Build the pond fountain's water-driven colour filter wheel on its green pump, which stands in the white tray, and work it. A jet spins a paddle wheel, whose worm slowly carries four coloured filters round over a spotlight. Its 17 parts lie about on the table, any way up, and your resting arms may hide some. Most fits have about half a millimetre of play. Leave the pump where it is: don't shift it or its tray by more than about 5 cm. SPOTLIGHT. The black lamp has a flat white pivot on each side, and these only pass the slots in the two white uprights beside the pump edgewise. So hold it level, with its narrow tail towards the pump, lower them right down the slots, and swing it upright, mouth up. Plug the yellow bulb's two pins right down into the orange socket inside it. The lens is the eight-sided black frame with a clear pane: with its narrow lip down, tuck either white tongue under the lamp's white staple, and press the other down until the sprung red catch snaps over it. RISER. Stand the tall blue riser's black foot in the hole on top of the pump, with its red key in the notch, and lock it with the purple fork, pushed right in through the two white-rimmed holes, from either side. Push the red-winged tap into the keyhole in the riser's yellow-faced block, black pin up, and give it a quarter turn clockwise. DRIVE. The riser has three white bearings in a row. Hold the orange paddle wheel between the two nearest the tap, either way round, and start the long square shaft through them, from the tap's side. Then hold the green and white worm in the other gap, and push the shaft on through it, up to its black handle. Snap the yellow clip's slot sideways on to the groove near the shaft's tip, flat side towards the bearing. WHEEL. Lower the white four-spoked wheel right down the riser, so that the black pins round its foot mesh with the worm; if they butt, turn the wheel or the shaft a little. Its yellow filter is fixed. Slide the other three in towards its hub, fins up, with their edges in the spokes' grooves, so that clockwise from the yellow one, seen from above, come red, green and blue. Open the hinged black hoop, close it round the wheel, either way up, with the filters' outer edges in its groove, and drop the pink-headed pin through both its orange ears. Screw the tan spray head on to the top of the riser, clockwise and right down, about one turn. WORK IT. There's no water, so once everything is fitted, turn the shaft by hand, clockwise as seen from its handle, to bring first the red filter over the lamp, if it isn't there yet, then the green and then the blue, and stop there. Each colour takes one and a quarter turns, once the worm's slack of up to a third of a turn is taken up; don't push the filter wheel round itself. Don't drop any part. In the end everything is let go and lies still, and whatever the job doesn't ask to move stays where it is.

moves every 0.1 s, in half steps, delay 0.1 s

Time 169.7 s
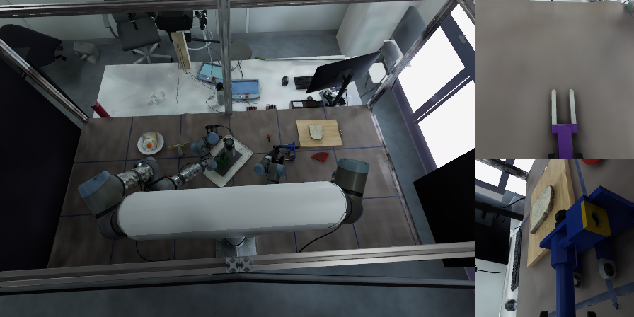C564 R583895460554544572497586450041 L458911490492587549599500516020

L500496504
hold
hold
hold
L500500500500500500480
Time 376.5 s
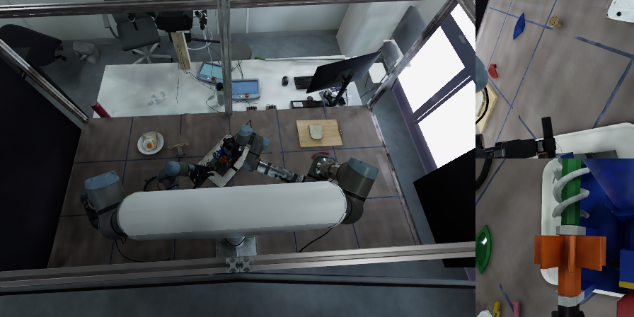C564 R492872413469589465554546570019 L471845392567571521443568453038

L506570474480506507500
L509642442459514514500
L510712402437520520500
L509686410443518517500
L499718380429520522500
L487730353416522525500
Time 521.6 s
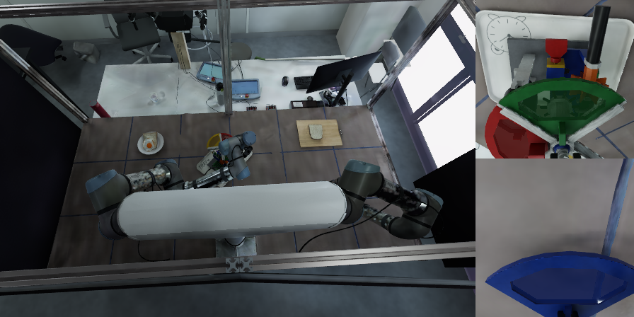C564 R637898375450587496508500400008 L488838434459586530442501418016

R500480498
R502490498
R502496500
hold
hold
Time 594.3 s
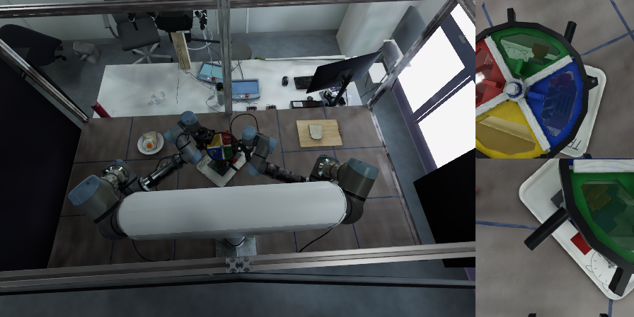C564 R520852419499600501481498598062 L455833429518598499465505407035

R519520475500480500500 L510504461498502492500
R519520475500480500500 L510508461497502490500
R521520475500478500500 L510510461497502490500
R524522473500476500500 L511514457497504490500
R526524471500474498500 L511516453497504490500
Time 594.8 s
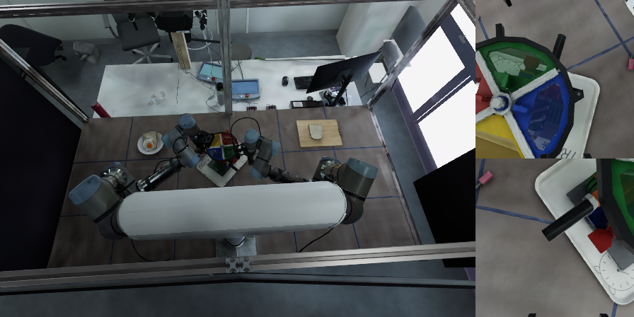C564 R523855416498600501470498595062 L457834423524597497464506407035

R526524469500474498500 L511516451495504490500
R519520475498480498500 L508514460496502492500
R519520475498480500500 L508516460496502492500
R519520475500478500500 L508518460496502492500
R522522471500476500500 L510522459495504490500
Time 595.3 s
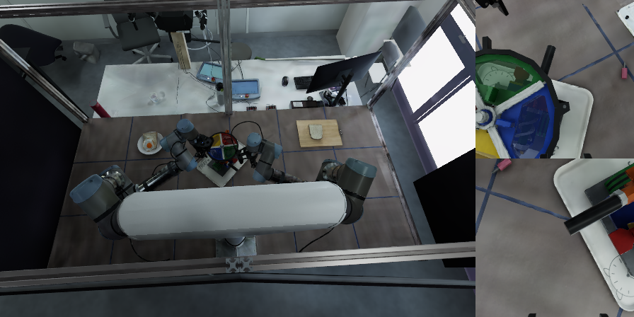C564 R526857413499600501460499592062 L458835417528596496463507407035

R524524469500474500500 L511524457495504490500
R526524469500474500500 L511526455495504490500
R521520475500480500500 L508522464496504492500
R521520475500478500500 L508522464496502492500
R521520475500478498500 L508524464496502492500
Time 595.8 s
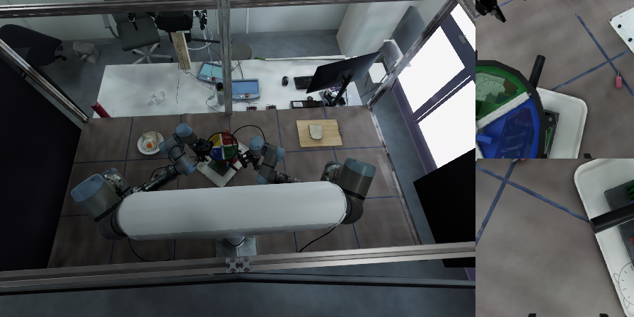C564 R529860409498600501449498586062 L460838412532594493461507408035

R524522473500476498500 L508528460494502492500
R524522471500474498500 L508530458494504492500
R526524469500474500500 L509532456495504490500
R519518475500480500500 L508526466496504492500
R519520475500480500500 L508528466496502492500
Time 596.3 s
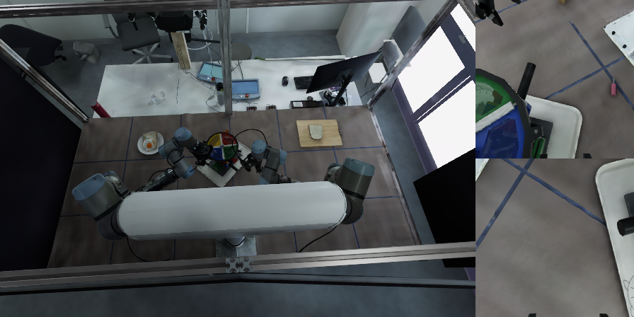C564 R533863405499600501439499579062 L461842407537593491460507409035

R521520475500478500500 L508528466494502494500
R524522473500476500500 L508532464494502494500
R526522471500474500500 L508536464494504492500
R526524469500474498500 L506538462494504492500
R519518475500480498500 L506532470496502494500
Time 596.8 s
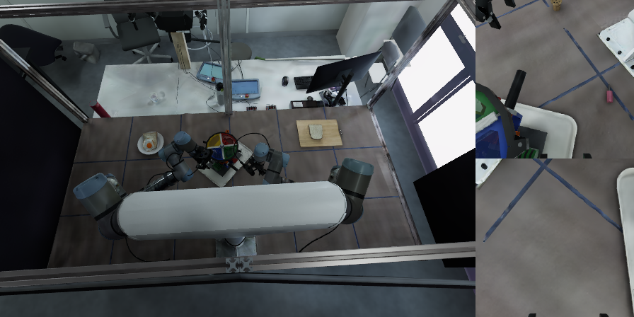C564 R536866401499600501429498570062 L462846401541591488459506409035

R519518475500480498500 L506532470496502494500
R519520475500478500500 L506534470494502494500
R522522473500476500500 L506536468494502494500
R524522471500474500500 L506540466494502494500
R526524469500474500500 L506540466494504494500
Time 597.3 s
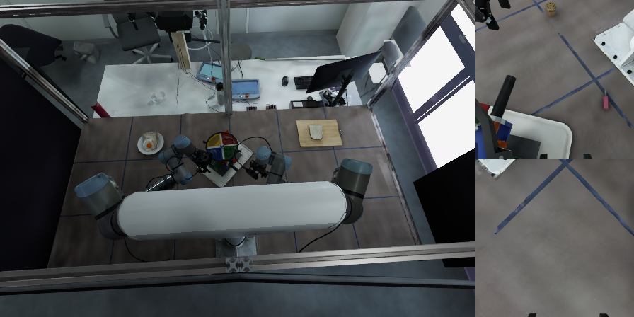C564 R539868398499600501422499563062 L463850398543589486458506409035

R521518475500480500500 L504534472496502496500
R521518475500478500500 L504534472496502494500
R521520475500478500500 L506536472494502494500
R524520471500476498500 L506538470494502494500
R524522469500474498500 L506540468494502494500
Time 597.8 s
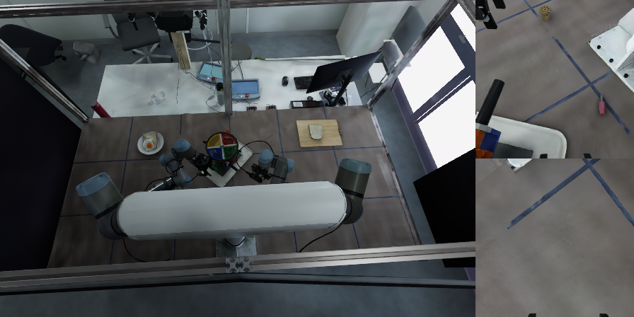C564 R543871393499600500415499552062 L465855393547587483457506410035

R526524469500474498500 L506542466494502494500
R519518475500480500500 L504534474496502496500
R519520475500480500500 L504536474496502496500
R521520475500478500500 L504536474496502496500
R524520473500476500500 L504540472494502496500
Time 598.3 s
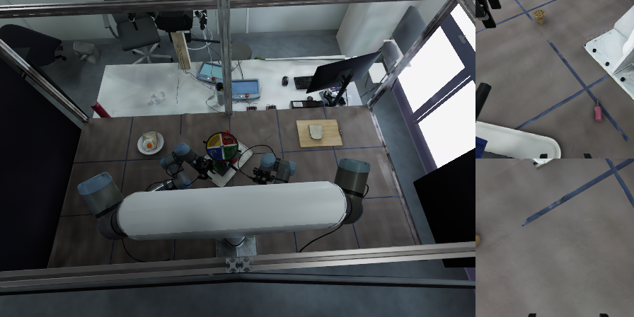C564 R546874390499600500409499542062 L465860390549585481456505410035

R524522471500474500500 L506544470494502494500
R526522469500474500500 L506544470494502494500
R519518475500478500500 L504536474496502496500
R519518475500478500500 L503536476496502496500
R521520475500478498500 L503538476496502496500
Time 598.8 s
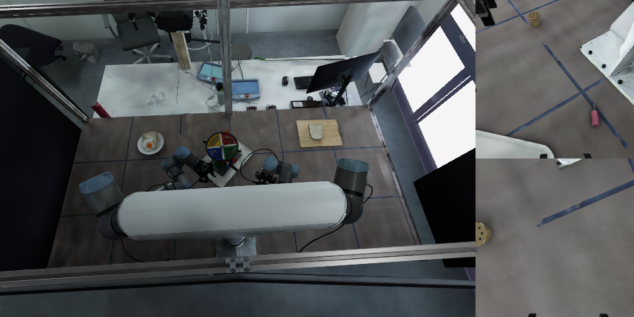C564 R549877386499600500405499531062 L466865386551583479455505411035

R524520473500476498500 L504542474496502496500
R524522471500474498500 L504544472494502496500
R526522469500474500500 L504546472494504496500
R519518475500480500500 L503536476496502496500
R519518475500480500500 L503538476496502496500
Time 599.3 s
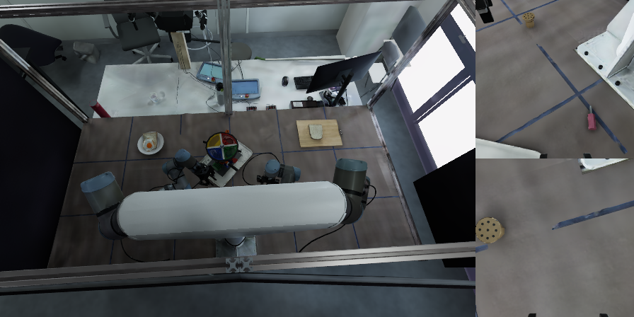C564 R552879382499600500402499520062 L467871383553582476454504411035

R521520475500478500500 L503538476496502496500
R524520473500476500500 L504542474496502496500
R526522471500474500500 L504544474494502496500
R526522469500474500500 L504546472494502496500
R519518475500480500500 L501538478496502496500
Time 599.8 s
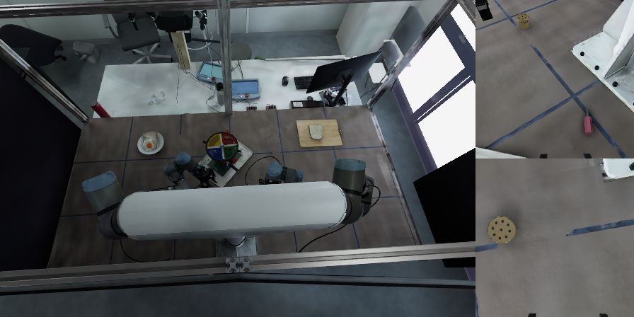C564 R556882379499600500400499508062 L468876380554580474453504412035

R519518475500480500500 L501538478496502496500
R521518475500478498500 L501538478496502496500
R524520473500476498500 L503542476496502496500
R526522471500474498500 L504546474494502496500
R526524469500474500500 L504548474494502496500
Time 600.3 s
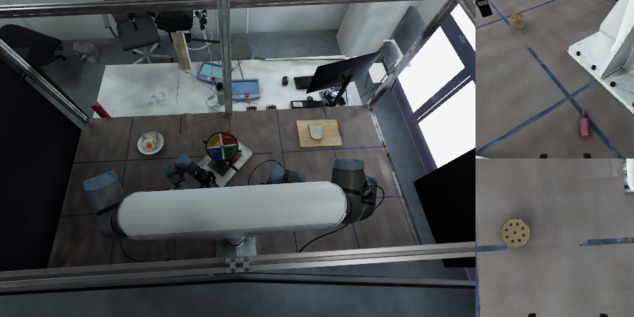C564 R559885375499600500400499497062 L469881377556578472452503412035

R519518475500480500500 L503538478
R519518475500478500500 L505536478
R521518475500478500500 L505536478496502496500
R524520473500476500500 L505540476496502496500
R526522471500474500500 L505544476496502496500
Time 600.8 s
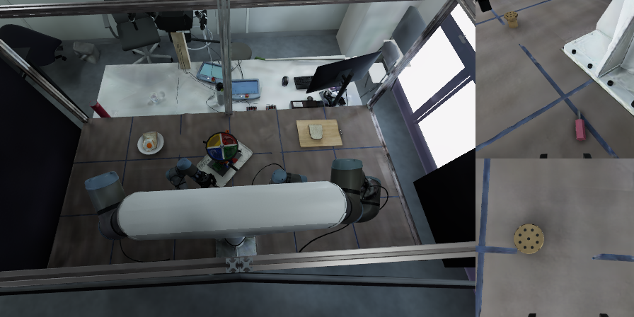C564 R562888371499600500401499484062 L469887374558576470451502413035

R526522469500474500500 L505546476496502496500
R521518475500480500500 L505536480
R521518475500480500500 L505538480496502498500
R521518475500480498500 L505536480496502496500
R521520475500478498500 L505538480496502496500
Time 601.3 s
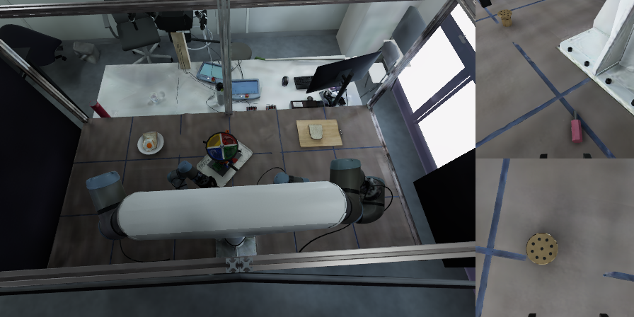C564 R565890368499600500404499474062 L470893371558575468451502413035

R521520475500478498500 L503538478496502496500
R521518477500478500500 L503538480
R519518477500480500500 L503534480496502498500
R517514481500482500500 L503530484
R515514483500484500500 L503528484
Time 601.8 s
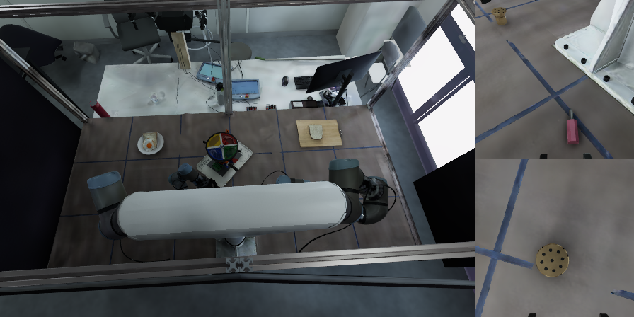C564 R568893364499600500407499462062 L470898369560573467450501414035

R515514485500486500500 L503526486496502498500
R515512485500488500500 L503524486
R515512485500488498500 L503522488
R513512487500490498500 L503520488
R513512487500490498500 L503518488
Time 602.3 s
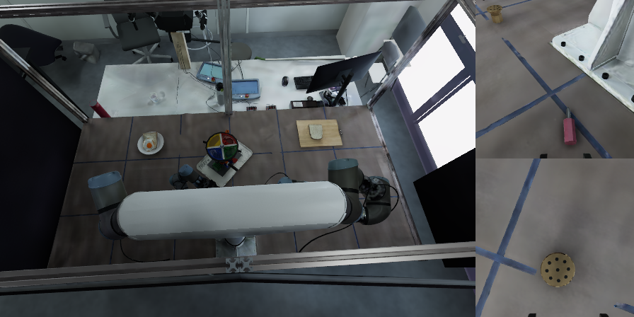C564 R570894362499600500410499457062 L471901367560572465449501414035

R511510489500490500500 L503518488
R511510491500492500500 L503516490498502498500
R511510491500492500500 L501516490
R509510490500492498500 L500514492
R508508492500494498500 L500512492
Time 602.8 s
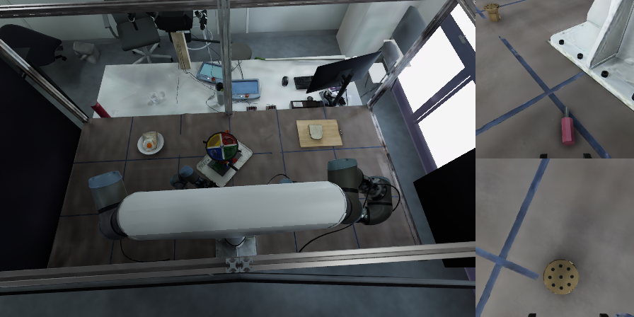C564 R571895361499600500412499453062 L471903366560572465449501414035

R508508492500494498500 L500512492
R508508492 L500510492
R508508492500494500500 L500510492
R508508494 L500510492
R508508494 L502510492
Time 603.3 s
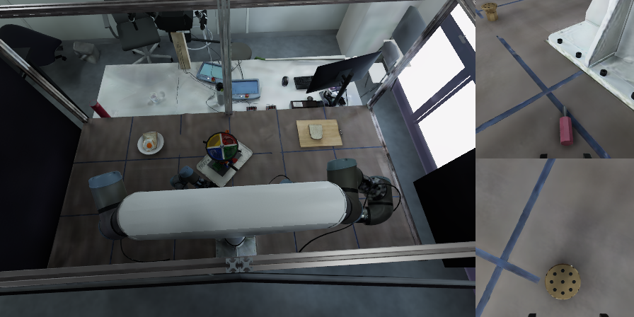C564 R572896360499600500413499450062 L471904366560571464448501414035

R508508494500496500500 L502510492
R506508494500496498500 L502510492498500498500
R506506492500494498500 L500510492
R506506492 L500510494
R508506494 L500510494
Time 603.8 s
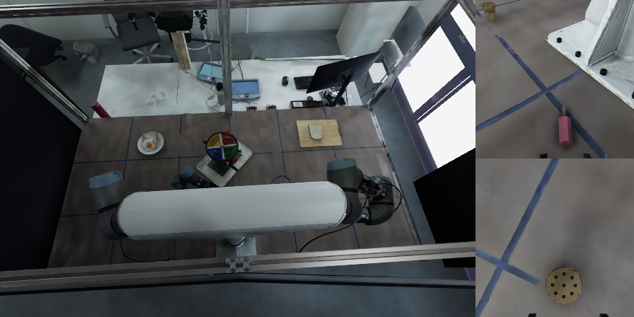C564 R572896359499600500414499449062 L471905365561571464449501414035

R506506494 L500508494
R506504496 L500506494
R504504498 L500504494
R504504498 L500504494
R502504498 L500504496
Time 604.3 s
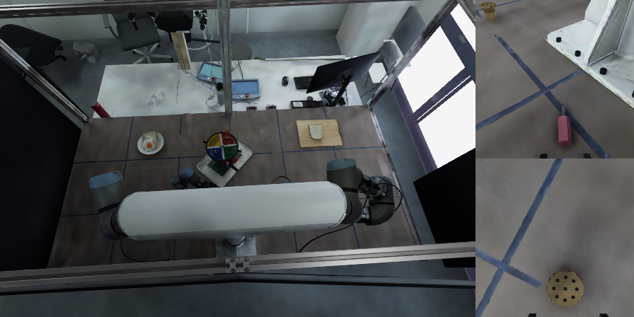C564 R573897359500600500415500448062 L471906365561570464448501414035

R502504498
hold
hold
hold
hold
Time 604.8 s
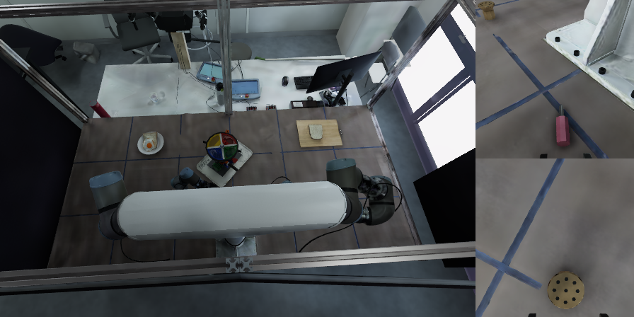C564 R573897359500600500415500448062 L472906364561570464448500414035

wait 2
L502498500
L502496498
L504496498
L506494496
L506494496
L506494496
L506496496
L504496494
L504496494
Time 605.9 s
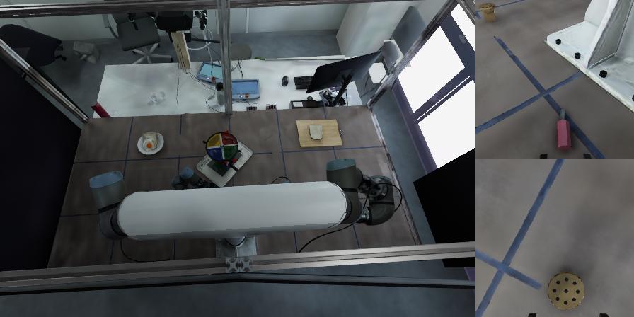C564 R573897359500600500415500448062 L472905364561570464448501414035

L506496494
L506496494
L504496494
L504496494
L504496496
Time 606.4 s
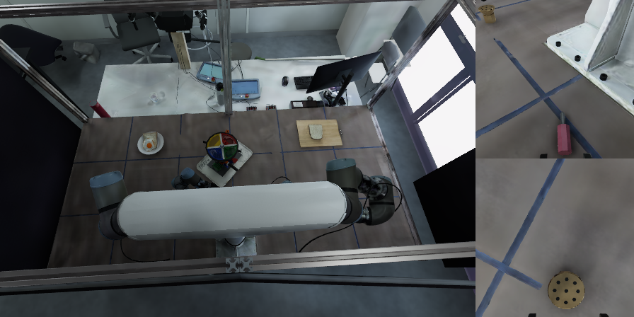C564 R573897359500600500415500448062 L473905363561570464448501414035

L504496496
L504496496
L504496494
L504494494
L504494494
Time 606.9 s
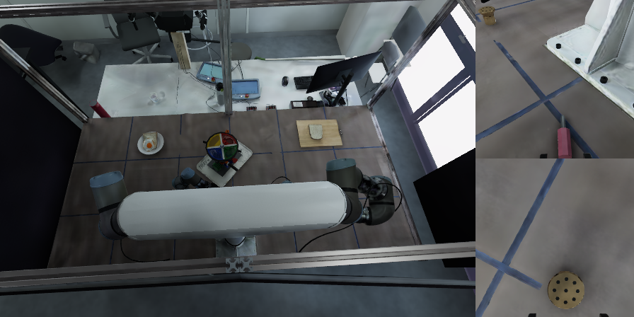C564 R573897359500600500415500448062 L474904363561570464448501414035

L504496494
L504496494
L504500494
L504502494
L504504496
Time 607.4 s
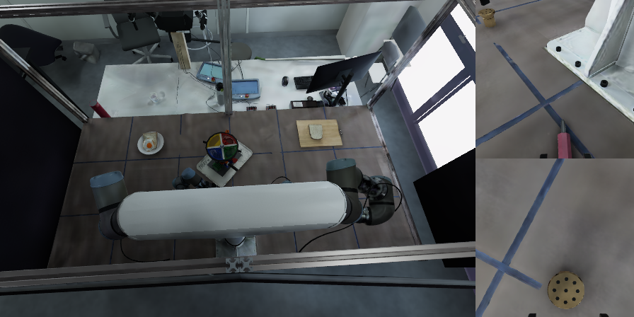C564 R573897359500600500415500448062 L475904362561570464448501414035

L504504496
L504506496
L504506496
L504506496
L504506496
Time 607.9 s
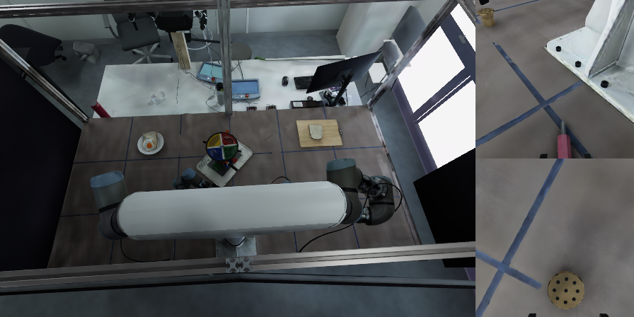C564 R573897359500600500415500448062 L476904362561570464448501414035

L504506496
L504506496
L504506496
L504506496
L504506496
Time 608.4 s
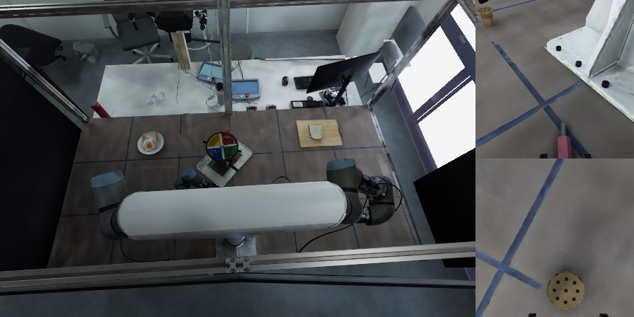C564 R573897359500600500415500448062 L476905362561570464448501414035

L504506496
L504506496
L504506496
L504506496
L504506496
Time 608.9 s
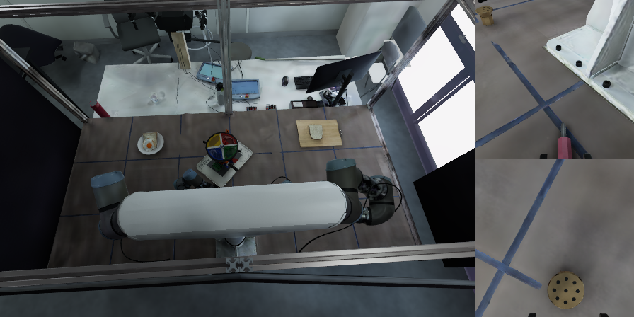C564 R573897359500600500415500448062 L477906361561570464448501414035

L506508494
L506508494
L504506496
L504506496
L504506496
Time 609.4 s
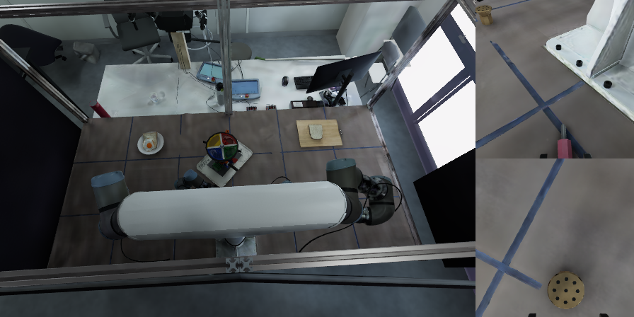C564 R573897359500600500415500448062 L478907361561570464448501414035

L504506496
L504506496
L504506496
L504506496
L504506496
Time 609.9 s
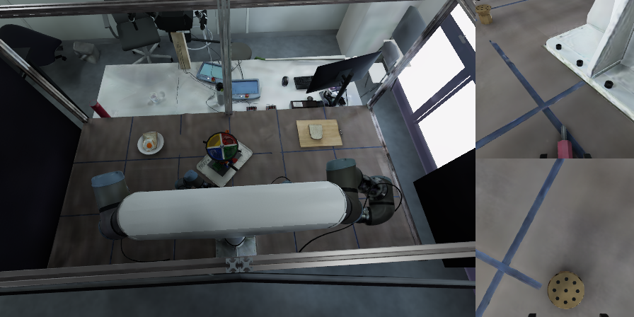C564 R573897359500600500415500448062 L478907360561570464448501414035

L504506496500500500485
L504506496500500500485
L504506496500500500485
L506506496
L506506494500500500493
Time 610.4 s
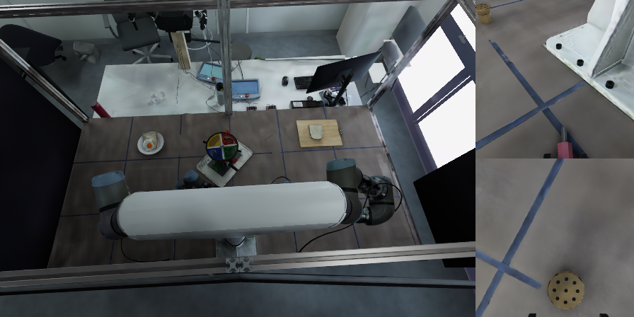C564 R573897359500600500415500448062 L479908360561570464448501414021

L506506494
L504506496
L504506496
L504506496
L504506496
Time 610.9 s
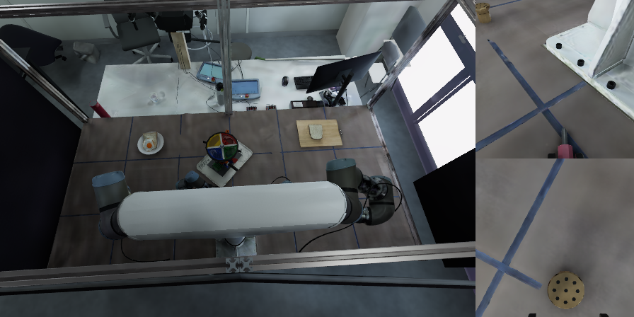C564 R573897359500600500415500448062 L480909359561570464448501414021

L504506496
L504506496
L502504498
hold
hold
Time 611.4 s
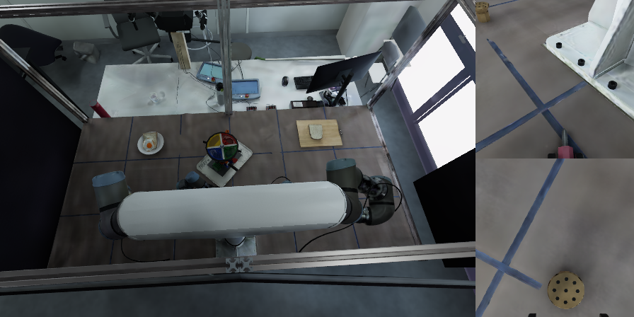C564 R573897359500600500415500448062 L480910359561570464448501414021

hold
L500500498500500500480
L500500498500500500480
L500500498500500500480
hold
L500500500500500500486
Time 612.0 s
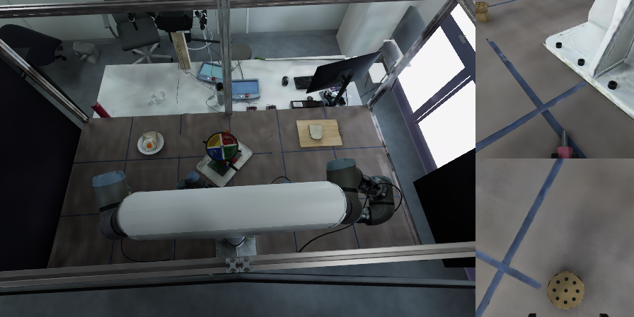C564 R573897359500600500415500448062 L481910359561570464448501414014

L500500500500500500486
L500500500500500500486
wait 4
L500482500
L498462500
L498428500
L496398502
L498412504
L498434502
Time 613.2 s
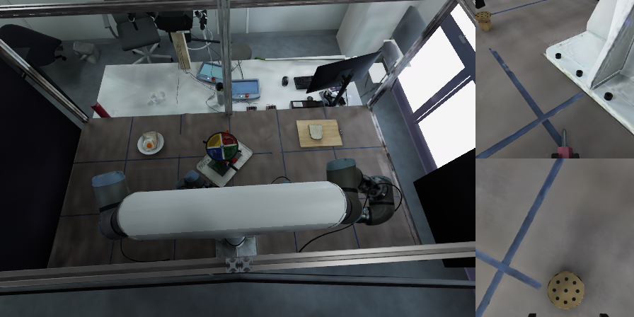C564 R573897359500600500415500448062 L481901359561570464449501414014

L498462502
L498480502
L498490502
L498496502
L498498502
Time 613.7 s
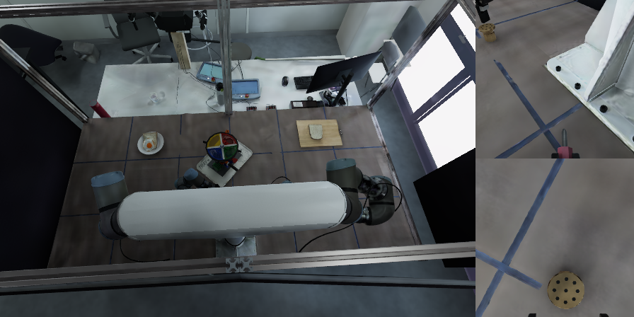C564 R573897359500600500415500448062 L481896359561570464448501414014

hold
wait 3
L501480512504502504490
L503458524508502506490
L505420548515504515490
L506390566521506519490
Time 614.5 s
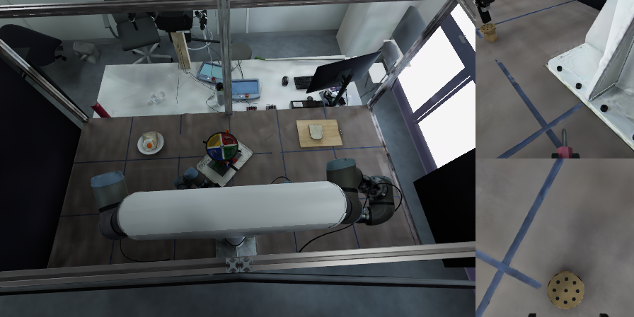C564 R573897359500600500415500448062 L481891362559573465448502415014

L505368584525508523490
L504356594528510528490
L506350601530512530490
L505384578525508523490
L503384580525510523490
